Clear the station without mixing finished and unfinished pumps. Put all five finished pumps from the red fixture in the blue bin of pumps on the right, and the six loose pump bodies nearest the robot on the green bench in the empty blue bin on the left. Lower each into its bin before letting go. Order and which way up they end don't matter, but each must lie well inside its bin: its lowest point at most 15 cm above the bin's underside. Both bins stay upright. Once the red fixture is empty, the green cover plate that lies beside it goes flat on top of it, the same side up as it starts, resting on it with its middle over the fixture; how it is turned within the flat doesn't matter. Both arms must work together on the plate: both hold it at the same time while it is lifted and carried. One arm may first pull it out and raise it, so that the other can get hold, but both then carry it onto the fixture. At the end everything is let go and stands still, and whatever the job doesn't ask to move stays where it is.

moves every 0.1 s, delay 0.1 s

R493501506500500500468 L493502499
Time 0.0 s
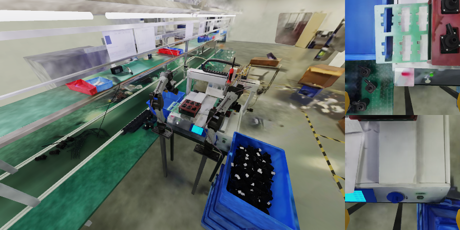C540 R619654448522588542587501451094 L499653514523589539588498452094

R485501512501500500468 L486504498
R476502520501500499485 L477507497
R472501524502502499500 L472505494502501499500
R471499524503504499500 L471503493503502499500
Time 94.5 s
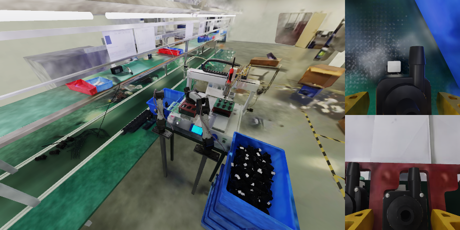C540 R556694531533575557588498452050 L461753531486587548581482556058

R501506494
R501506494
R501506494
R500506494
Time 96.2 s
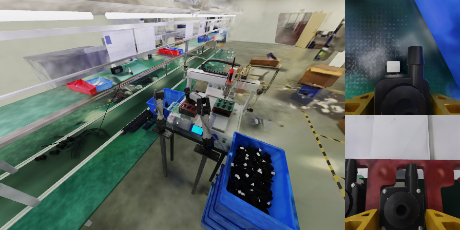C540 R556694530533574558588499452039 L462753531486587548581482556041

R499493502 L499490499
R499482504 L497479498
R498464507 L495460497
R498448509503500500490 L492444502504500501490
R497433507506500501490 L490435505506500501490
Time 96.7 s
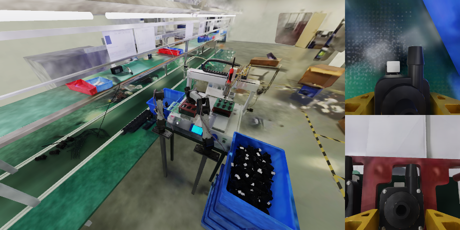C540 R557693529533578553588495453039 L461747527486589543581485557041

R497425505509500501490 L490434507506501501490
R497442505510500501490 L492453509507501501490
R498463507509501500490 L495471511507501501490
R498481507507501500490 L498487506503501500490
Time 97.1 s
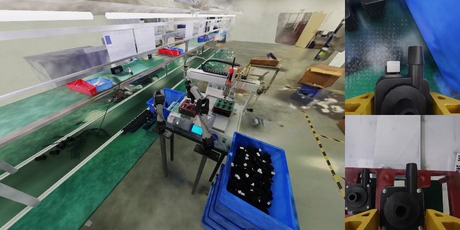C540 R557677528532579553588496454039 L459732528485588546581484557041

R498483509508501500490 L498491503
R499482508508501500490 L498490504
R500482508508501499490 L498490505503501500490
R501484505506501499490 L498490505503501501490
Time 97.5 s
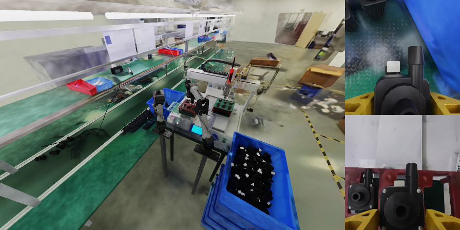C540 R556677529531579554589497454039 L458731528486588546581484556041

R502484504506502499490 L499492504
R503487503504502499490 L500496502
R502492502503501499490
R501497501
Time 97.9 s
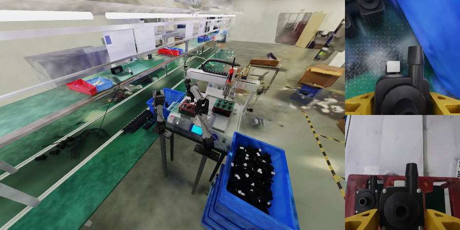C540 R556673530532576557588498453039 L458729529485587548581483556041

R501504499
R500504498
R500504498
R500502499
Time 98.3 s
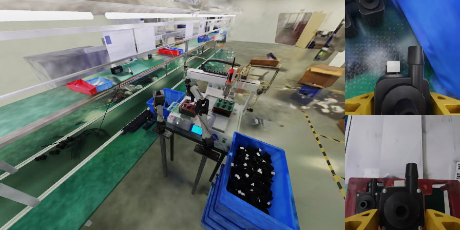C540 R556673530532575557588498453039 L458729529485587548581483556041

hold
hold
R500498499
R500497500
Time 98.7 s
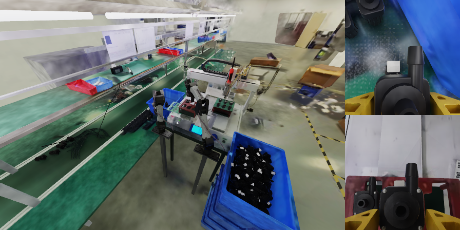C540 R556674530533576557588497453039 L458729529485587548581483556041

R500496499
R500495500
R500496500
R500496500
R500496500
R500496500
R507493488499500502490 L499494499
R515489477497500502490 L498488498
R520486467496500503490 L497481501
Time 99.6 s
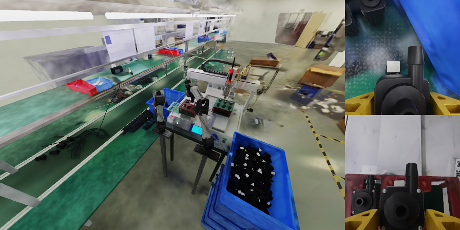C540 R557674527532577555588496453039 L458728527486588546581484556041

R526483465497501504490 L495476504
R529486465497502504490 L494476504
R528492466496501504490 L494477502
R525496466495500504490 L494478502
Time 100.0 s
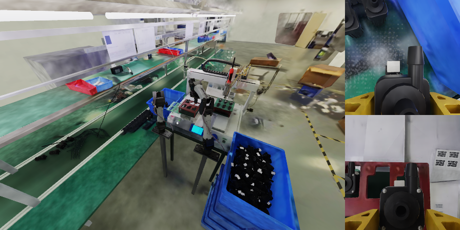C540 R566667515531580552587498452039 L458721527485587546581484556041

R524497466494500504490 L494477502
R524497465494500503490 L494477503
R525499463494500503490 L494476503
R525500462494499503490 L494477503
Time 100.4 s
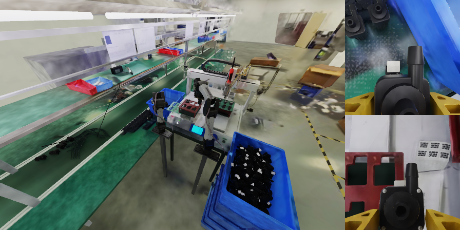C540 R574664504529582549587499451039 L457714526486587546581484556041

R525501462494499503490 L495477505
R525502462494499502490 L496477508
R524503463494499502490 L496477509
R524504463494499502490 L498479512502499500490
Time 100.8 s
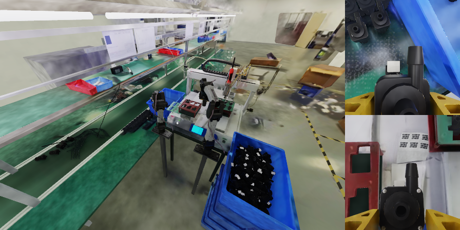C540 R582661493528584547586499450039 L456708527486587546581484556041

R524504463494499502490 L499481515
R523505463494499502490 L500483517501498501490
R523505463494498502490 L502490519
R523505463494498503490 L505498521498497500490
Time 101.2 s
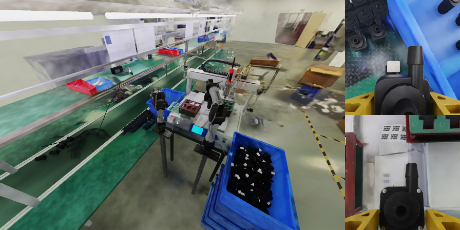C540 R591659481529585544586498448039 L456700531485586549582482555041

R522505464494498503490 L505502520497496500490
R521505465494498503490 L504504520497496500490
R520506465493497503490 L504504521498496501490
R520507465493497503490 L504505522498496501490
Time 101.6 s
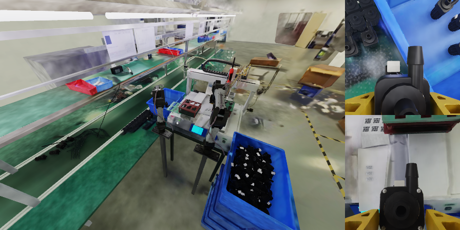C540 R600657468529586541585497447039 L458698538485586549581482556041

R520507465494497503490 L504507522498495501490
R519507465494497503490 L504507522497495501490
R518506464494497503490 L504507522497495501490
R516507465494496503490 L504507522498496502490
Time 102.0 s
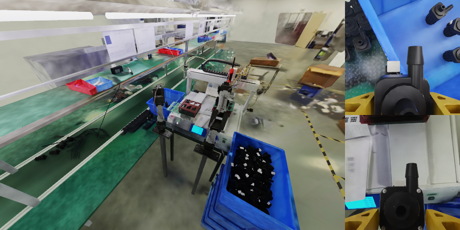C540 R609655454530588537583495445039 L460698546484586548580483557041

R515507465494496504490 L504507522498496502490
R515507465494496504490 L505507521498496502490
R514507465494496504490 L505508522498496502490
R513506466494496503490 L505508521497496501490
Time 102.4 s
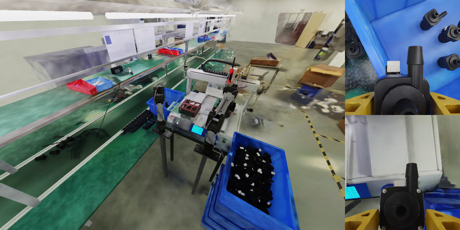C540 R617655440531590531582492443039 L462698552483586548580483558041

R512505466494496503490 L504509521497495501490
R512504466495496502490 L504509522498495502490
R512503465495497502490 L505509522498496502490
R512502465496496501490 L505509522497496502490
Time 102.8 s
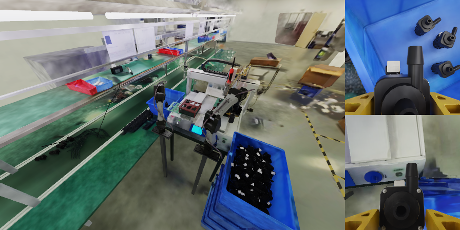C540 R622655426531592524580488441039 L464698559482586547579484560041

R511502465495496501490 L505510522497496502490
R510501465495496501490 L505510522498496502490
R509500465496496500490 L505511521498496502490
R509500465496497499490 L505512521498496502490
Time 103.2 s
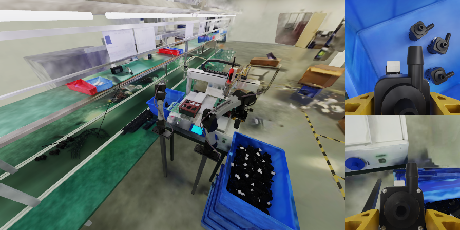C540 R626655412533593516578483440039 L466697566481587546578485561041

R507501464495497500490 L505513522498496502490
R506501464495496500490 L506515521497496502490
R506502463495496500490 L505518520497496502490
R506503463495496500490 L505520520497496502490
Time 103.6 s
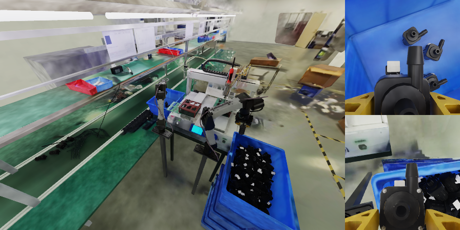C540 R629655397535593508576477439039 L468698573480587546577485562041

R506504464495496501490 L505522519497496502490
R504506464496496502490 L505525517497496502490
R504508463496496502490 L504528515498496502490
R505509463497496503490 L503529513498497502490
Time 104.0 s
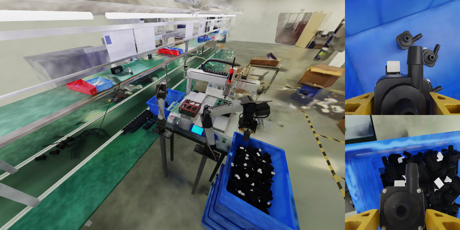C540 R628655382536593500574471439039 L470702578479587544576486563041

R504512463497496504490 L502531512498497503490
R503515462498495505490 L502531511499497502490
R502516462498495505490 L503532509499498502490
R498519463499495507490 L502533506498498502490
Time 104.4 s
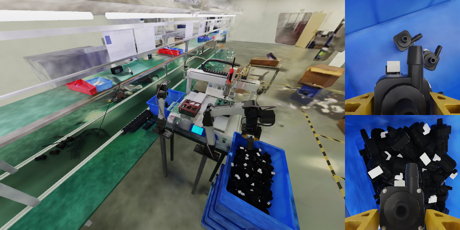C540 R627657368534594492573469440039 L470707582479587545576485564041

R494522465500496509490 L502538503497498502490
R492524465501496510490 L502542500496498502490
R490527465501496511490 L501546497495498502490
R488529465501497511490 L501548495494498502490
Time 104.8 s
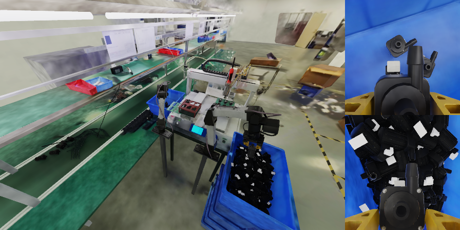C540 R624660356527596489575472441039 L471712584479585548576483563041

R485531465502497512490 L501548494494498502490
R484534467503498512490 L501548493494498502490
R485538469504498513490 L501548492494498502490
R485540471505498513490 L501548492494498503490
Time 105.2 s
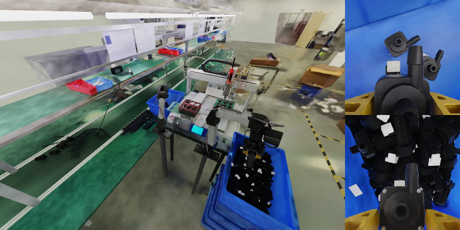C540 R619668344518598487577478441039 L471719585479586547575484563041

R487545476506498512490 L501548491494498503490
R488549481507499511490 L500548491494498502490
R489551486509499510490 L500547490494498502490
R491553491510499509490 L499547490494498502490
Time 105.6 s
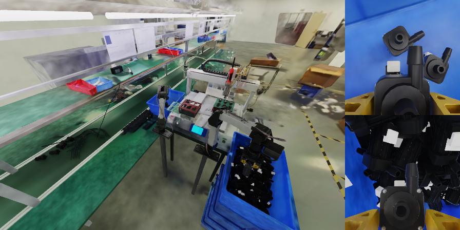C540 R616678337510599488579485441039 L471726586479586547576484563041

R493555495511499509490 L499547489494498502490
R493553499512499508490 L499546489495498502490
R494541501510500506490 L500541488495498502490
R494535502508500505490 L499538487494498502490
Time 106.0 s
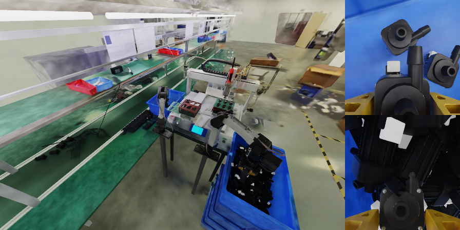C540 R615691334504600495580494441039 L471732586479586547576484563041

R496532502507501504490 L499536488494498502490
R495533503507501504490 L500535489495498502490
R494532504508501504490 L500535488495498502490
R494528505507501503490 L500534488494498502490
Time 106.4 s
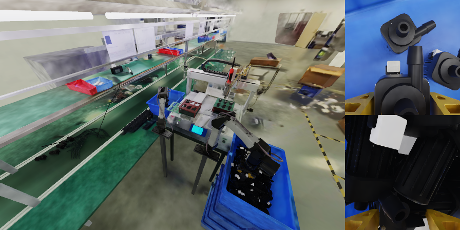C540 R615698334502600496581496441039 L471736586479586547576484563041

R495525505507501503490 L500533488494498502490
R495524505507501503490 L499531489495498502490
R495523505507501503490 L500529489496498502490
R495524505507501503490 L500528489496498502490
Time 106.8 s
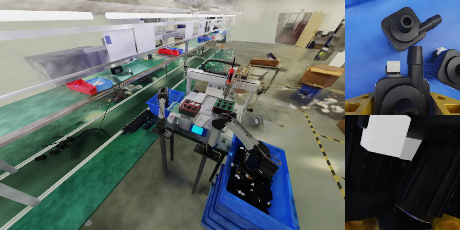C540 R614702333501600497581497441039 L471738586479586547576484563041

R495523506507501503490 L500530487495498502490
R494520506506501503490 L499529488494498502490
R494517506506501503490 L500529487494498502490
R495515505506501502490 L500527488495498502490
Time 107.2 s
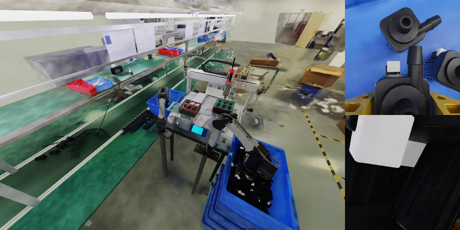C540 R614704334501600497581498441039 L471739586479586547576484564041

R495514505506501502490 L500525488495498502490
R495514505506501502490 L500525488495498502490
R495514505506501502490 L500525488495498502490
R496512505505500502490 L500522490496498502490
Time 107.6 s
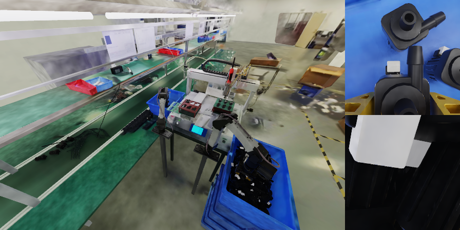C540 R614705334500600499580499440039 L471741585478586546575486564041

R498507503503500501490 L499514493497498501490
R500504502 L499504498
R500503502
R500503503 L499498501
